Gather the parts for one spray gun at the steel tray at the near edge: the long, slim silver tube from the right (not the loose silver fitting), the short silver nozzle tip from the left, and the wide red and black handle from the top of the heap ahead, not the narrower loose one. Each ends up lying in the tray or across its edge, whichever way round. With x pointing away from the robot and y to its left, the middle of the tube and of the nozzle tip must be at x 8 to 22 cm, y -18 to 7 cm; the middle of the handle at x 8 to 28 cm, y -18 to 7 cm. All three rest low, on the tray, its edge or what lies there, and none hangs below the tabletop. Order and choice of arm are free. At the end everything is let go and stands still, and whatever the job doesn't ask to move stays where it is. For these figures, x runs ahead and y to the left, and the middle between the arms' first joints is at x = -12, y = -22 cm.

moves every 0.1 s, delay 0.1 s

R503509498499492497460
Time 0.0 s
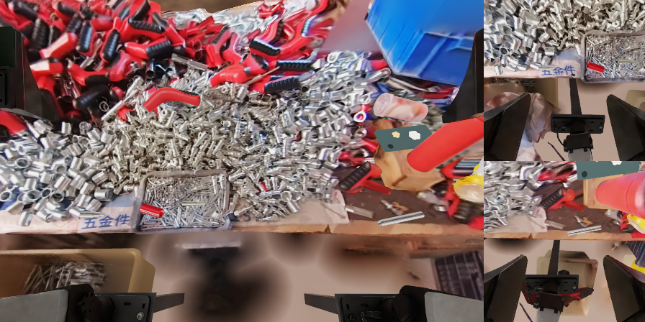C560 R587561305501587549600498502087 L414562305501588548600498502087

R505517495498485494460
R508527492497478492462
R510527492500474491486
R512527492502472490492
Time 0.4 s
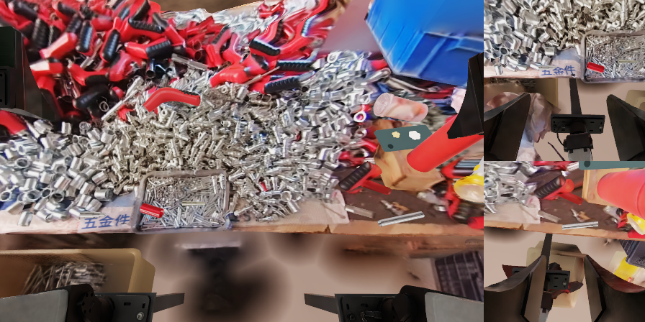C560 R590571302499592540598494517035 L414562305501588548600498502087

R512529493503471490500
R508517499505477493500
R508518500505477493500
R509521500505475492500
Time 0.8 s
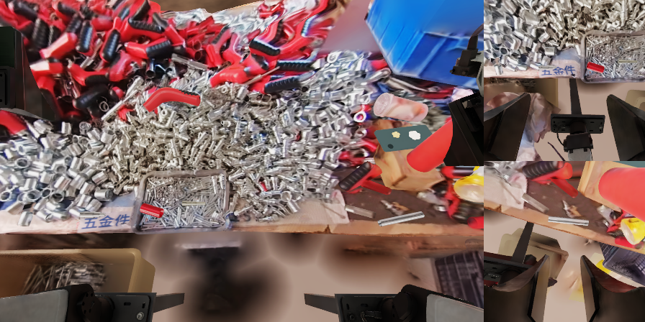C560 R593581299497593538592488538035 L414562305501588548600498502087

R506518498504480494500
R508520497503479494500
R510522499504476493500
R507518498503481494500
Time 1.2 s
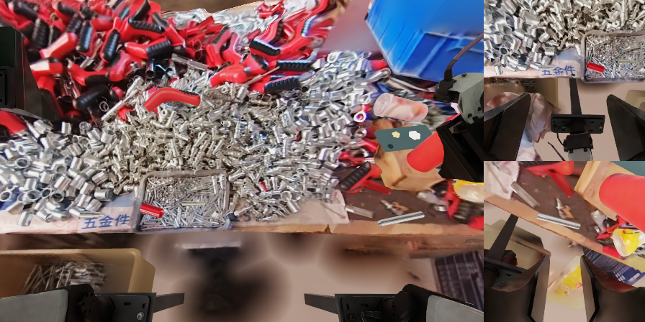C560 R596591296495594535582484555035 L414562305501588548600498502087

R507521497503479494500
R508523499503476493500
R507519498503481494500
R508521498502479494500
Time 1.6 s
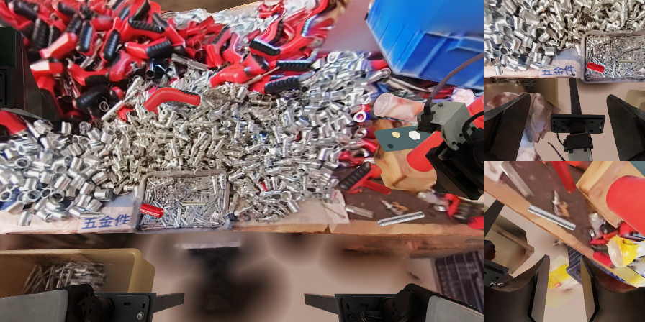C560 R599601293494595530570482569035 L414562305501588548600498502087

R510524498503476493500
R507519497503481494500
R506523497502479494500
R508524500503476492500
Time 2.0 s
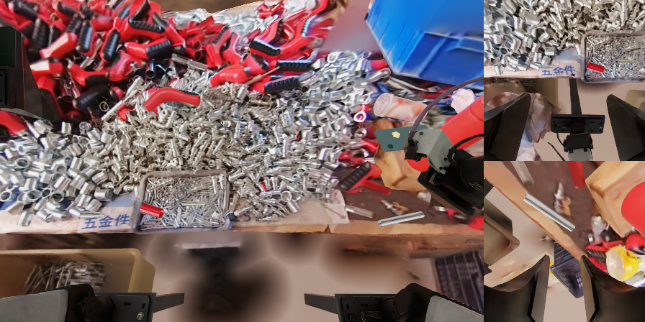C560 R602609291494596528556480581035 L414562305501588548600498502087

R507519500503481494500
R507523499502479493500
R508526502502477492500
R506522500501482494500
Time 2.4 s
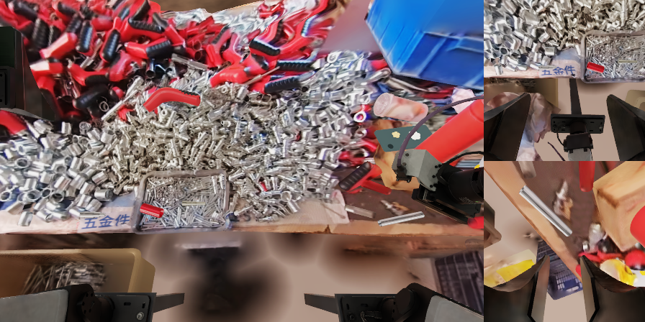C560 R603618289494596526538478590035 L414562305501588548600498502087

R505524500496483497500
R506523502492484499500
R505527499490486500500
R504524497489486500500
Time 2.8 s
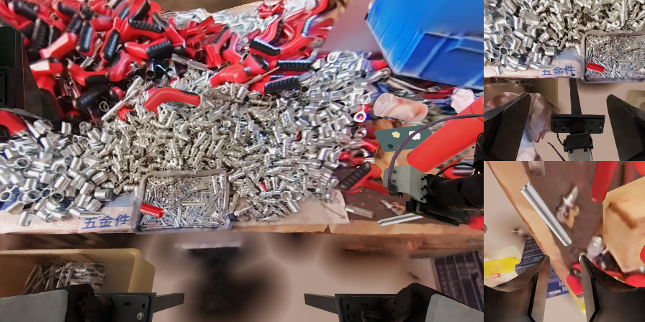C560 R604627289491598518524484596035 L414562305501588548600498502087

R503518497491487500500
R502517496491488501500
R502513497492489501500
R502507499495491500500
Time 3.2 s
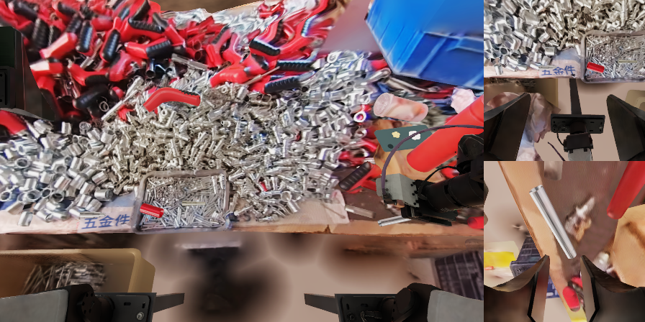C560 R605633288489599509514493599035 L414562305501588548600498502087

R502504500495491500500
R502503501496490500500
R502505501495488500500
R501507499494488500500
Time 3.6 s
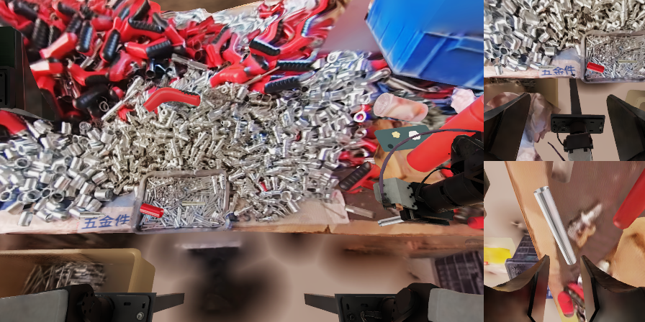C560 R605635288488599505506496600035 L414562305501588548600498502087

R501505499494488500500
R501502499496492500500
R500499500497494500500
R500498499498496500500
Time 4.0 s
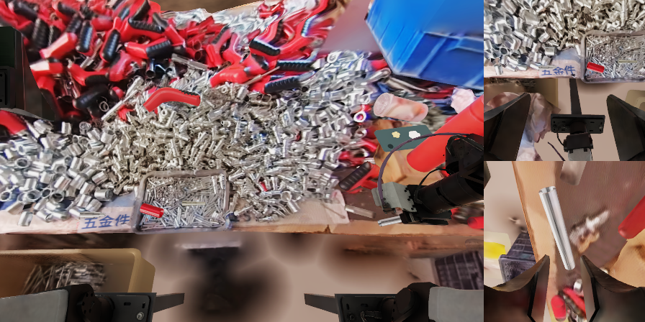C560 R606637288488599501499499600035 L414562305501588548600498502087

R499498499498497500500
R499498499498497500500
R499498498497498501500
R498499497497498501500
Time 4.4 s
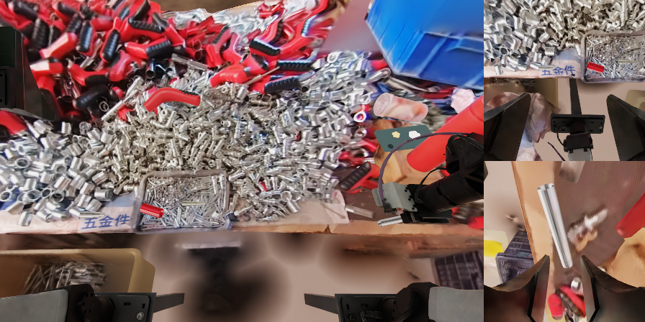C560 R606637289489599502497498600035 L414562305501588548600498502087

R497500495497499501500
R496501493497500502500
R496501494497500502500
R497501495
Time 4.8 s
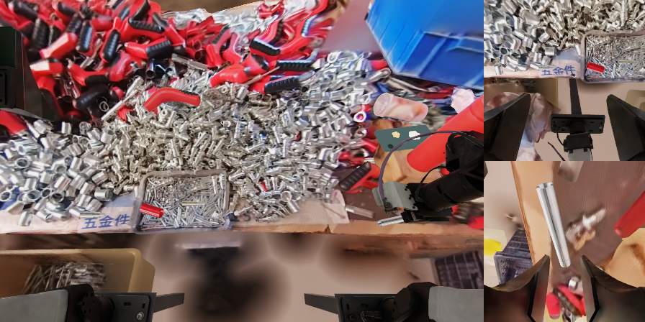C560 R606637289488599500496500600035 L414562305501588548600498502087

R499500497
hold
hold
hold
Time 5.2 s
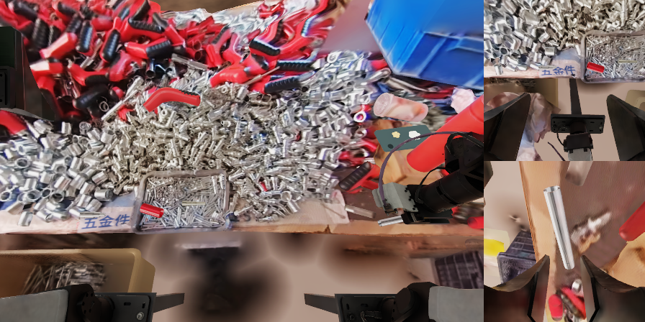C560 R605637288487599498496502600035 L414562305501588548600498502087

hold
R502503501
R503506502501501499500
R503507502
R503508502
R504509503502502499500
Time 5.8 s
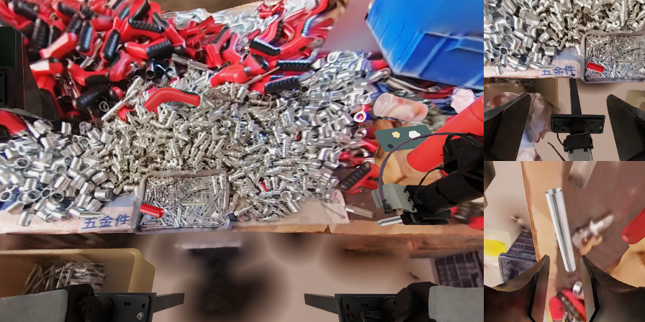C560 R605638287487599496496503600035 L414562305501588548600498502087

R504510503502502499500
R504512502502502499500
R504512502503502498500
R503511501503502498500
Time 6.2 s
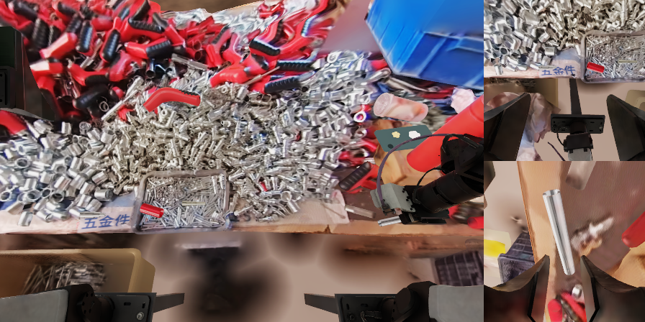C560 R606640288487599496496503600035 L414562305501588548600498502087

R503512500502502499500
R503513501502502499500
R503512501502502499500
R503512501502502499500
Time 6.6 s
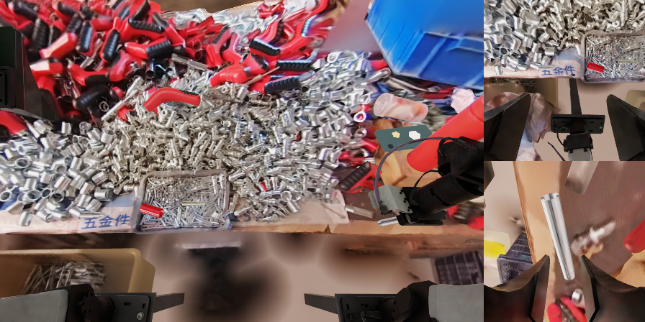C560 R606642288487599496496503600035 L414562305501588548600498502087

R503512501503502498500
R503512501503502499500
R502511498502502499500
R500500500500500500500
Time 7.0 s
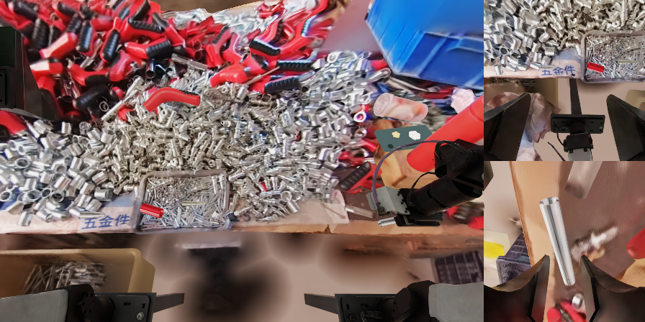C560 R606643288487599496496503600035 L414562305501588548600498502087

hold
R500499500
hold
R499498499
R498496499500499500500
R496496498501498500500
R493495498501497499500
R492495497501497499500
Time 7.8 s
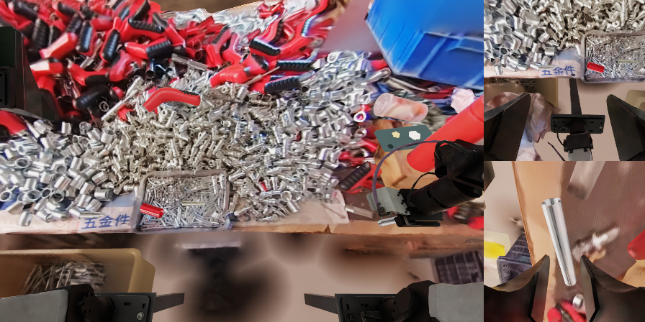C560 R605643288486599496495504600035 L414562305501588548600498502087

R490496496502496499500
R490497493502496499500
R489499492501496499500
R492498495502497499500
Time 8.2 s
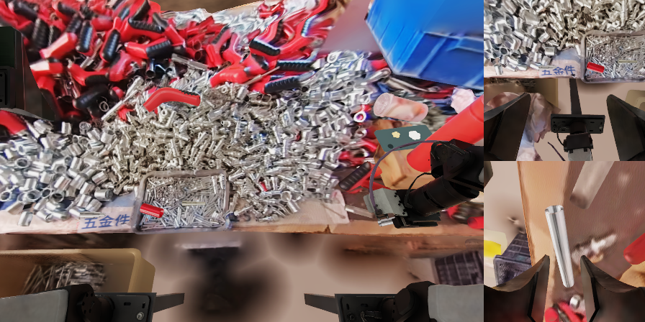C560 R602643287487599496491503600035 L414562305501588548600498502087

R492499496502497499500
R492500496502497499500
R491501496502496499500
R492503497503496499500
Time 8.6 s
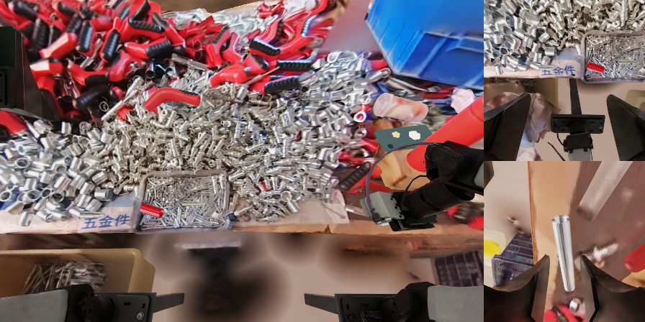C560 R600643286487599494488504599035 L414562305501588548600498502087

R494504498504497498500
R496503500505498498500
R498503504505498498500
R500503507506499498500
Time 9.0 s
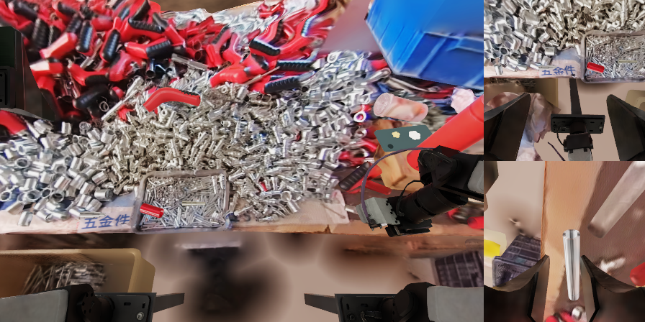C560 R598645283486599492485506599035 L414562305501588548600498502087

R501503507506499498500
R500505505505499498500
R500504504504499498500
R500503504504499498500
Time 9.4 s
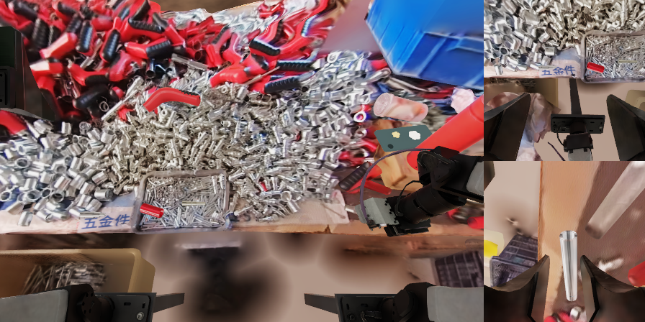C560 R598645284487599494485504599035 L414562305501588548600498502087

R500502504504499499500
R501502503504500499500
R501502503503500499500
R500502503503499499500
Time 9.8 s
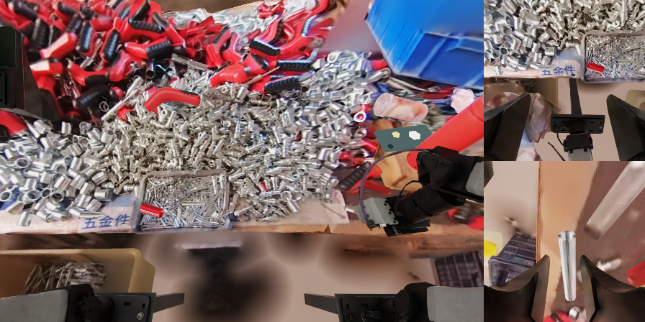C560 R598645284487599495485503599035 L414562305501588548600498502087

R500501503503500499500
R500501502
R501499503
R501498503
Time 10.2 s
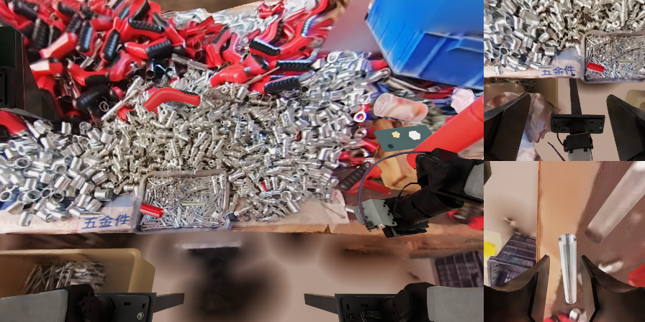C560 R598646284488599496485502599035 L414562305501588548600498502087

R501498502
R500498501
hold
hold
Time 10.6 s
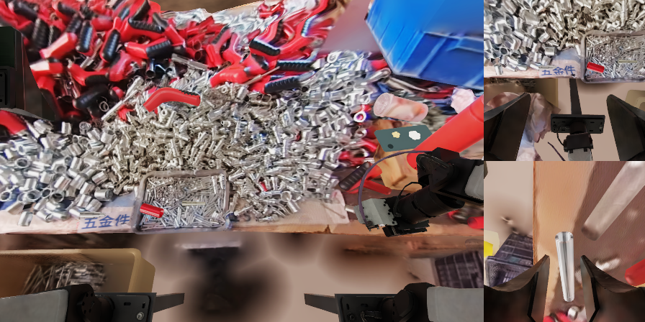C560 R598646285488599497485501599035 L414562305501588548600498502087

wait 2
R499500499500500500490
R499500499500500500490
R499500499500500500493
hold
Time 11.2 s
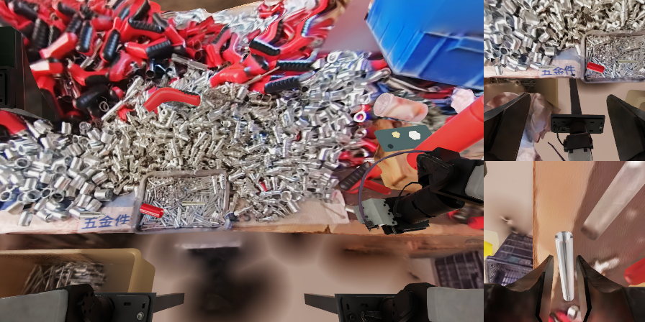C560 R598646285488599498485500599026 L414562305501588548600498502087

hold
hold
R500501500499500500475
R500500500500500500475
R500500500500500500485
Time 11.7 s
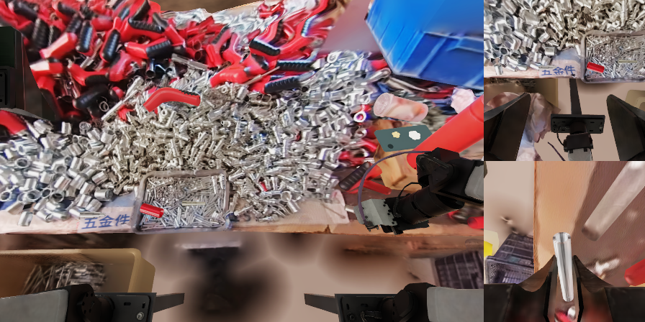C560 R598646285488599497484501599016 L414562305501588548600498502087

R501500500500500500485
R501500500500500500485
R501487500
R501474500
R497454500
R494440500
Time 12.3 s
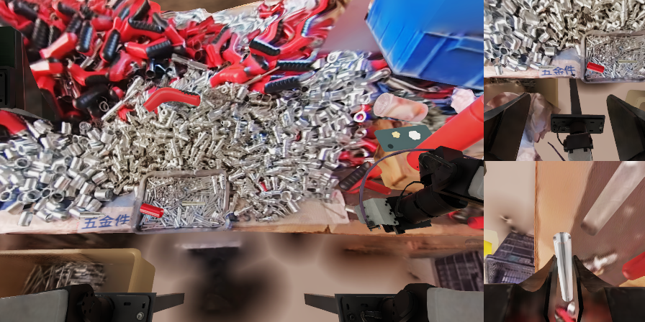C560 R598640286489599500484498599016 L414562305501588548600498502087

R479447496497500501490
R466461489494501502490
R458474483491503503490
R457484485492506503490
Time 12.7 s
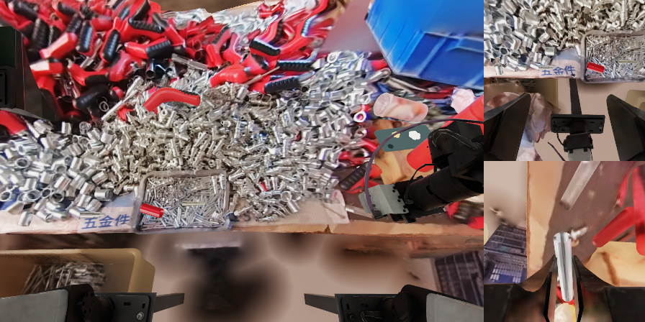C560 R590626288490599501478497598016 L414562305501588548600498502087

R458488491495508502490
R456492494497509501490
R469494495497510501490
R469495497498511501490
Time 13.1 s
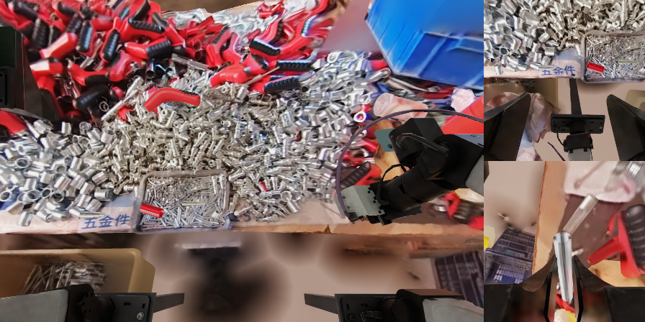C560 R576625286490599498477500597016 L414562305501588548600498502087

R466495498499511501490
R457495501499509501490
R468495503500508502490
R468496507500510502490
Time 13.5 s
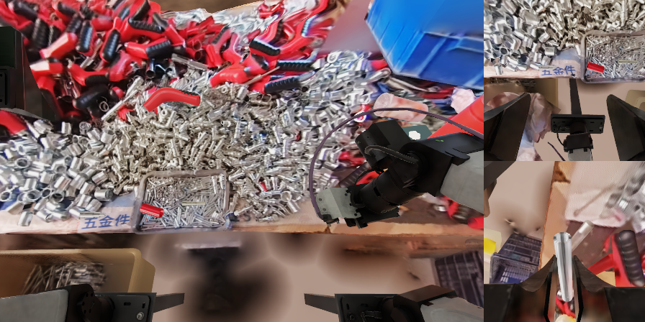C560 R565624284490599497479501598016 L414562305501588548600498502087

R464499507500509502490
R453499508501508502490
R464499509501508502490
R464499510502509502490
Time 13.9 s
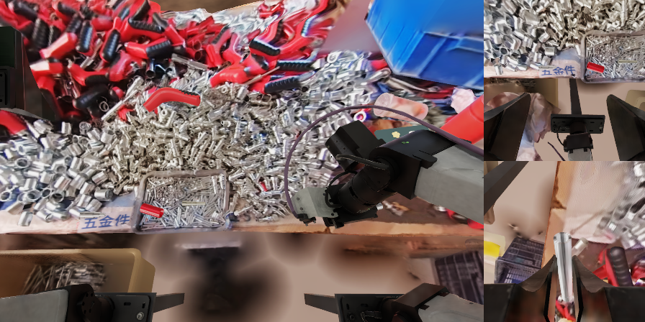C560 R554624284491599496481502598016 L414562305501588548600498502087

R461499510501509502490
R452499510501508502490
R462499510502507502490
R463499510502508502490
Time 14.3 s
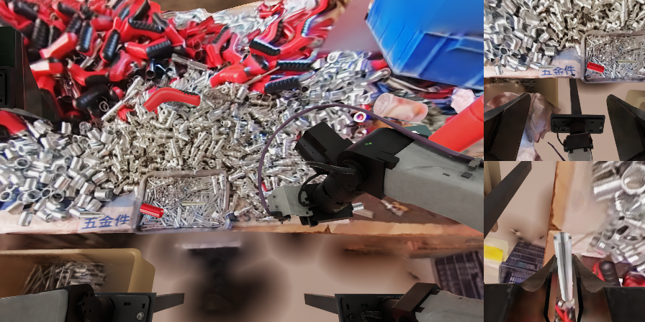C560 R543624284490599496483502599016 L414562305501588548600498502087

R461500509502508501490
R452500510501507501490
R462500510502507501490
R463500509502508501490
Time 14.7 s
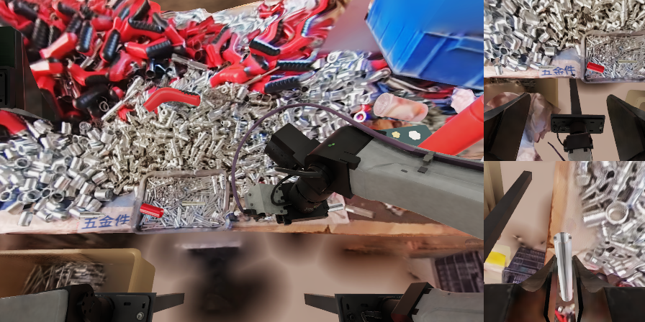C560 R531624284490599496485502599016 L414562305501588548600498502087

R461500508502508501490
R453501509501507500490
R464502508501506500490
R465502507501506500490
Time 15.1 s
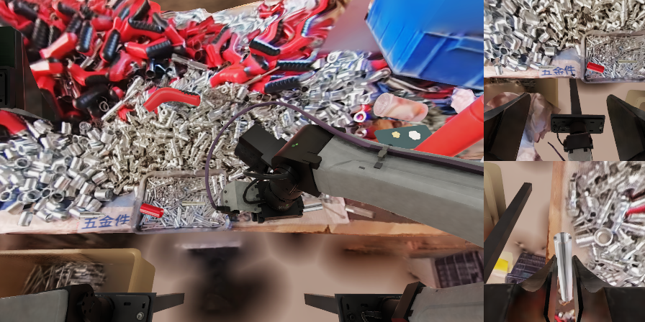C560 R519624285488599497487502599016 L414562305501588548600498502087

R464502506501506499490
R454502506501506499490
R466503504500506499490
R470504502499506498490
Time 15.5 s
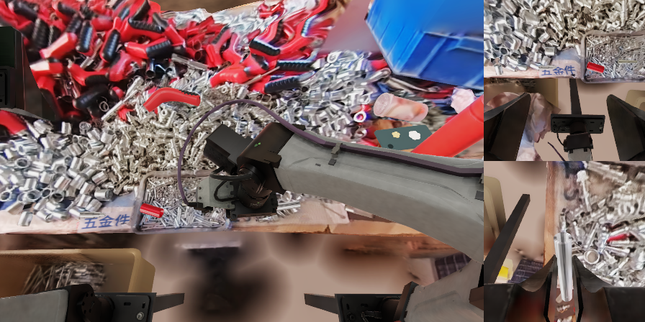C560 R506624286486599499489500599016 L414562305501588548600498502087

R469504502499506497490
R459504503499506497490
R469504500499505497490
R472505499498506496490
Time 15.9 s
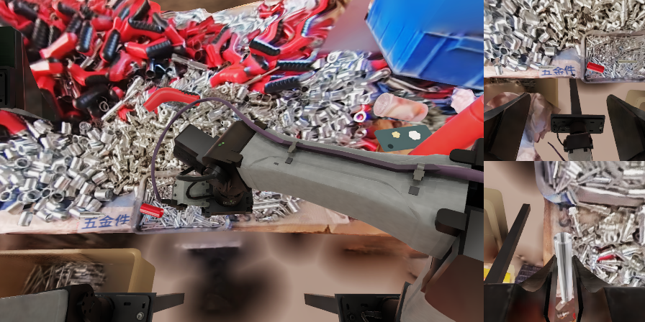C560 R494624287485599500490499600016 L414562305501588548600498502087

R472505500498506495490
R462506502499506496490
R473507499499505496490
R475508497498505495490
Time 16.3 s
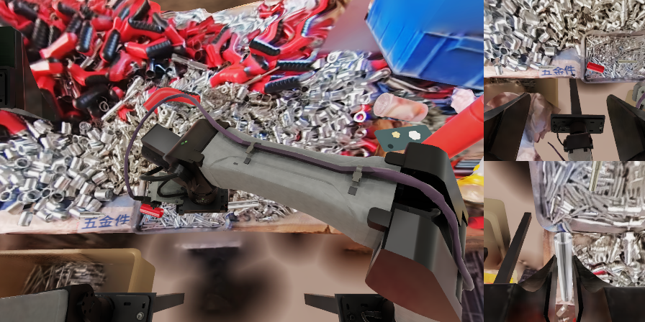C560 R481624288484599500492499600016 L414562305501588548600498502087

R474507499498505494490
R463508502499505495490
R476510498498505495490
R482515495497505494490
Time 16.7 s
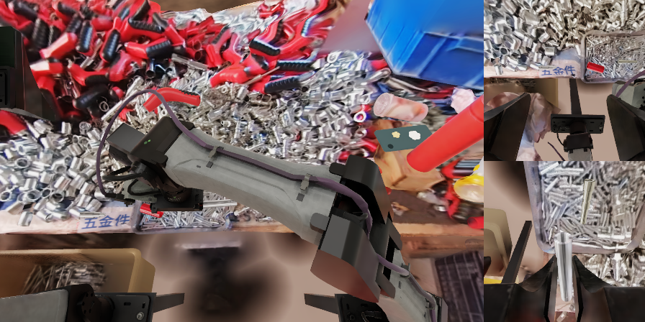C560 R468623289483599501494498600016 L414562305501588548600498502087

R488518495497505493490
R482519499498504494490
R486521497498504493490
R497520494498503494490
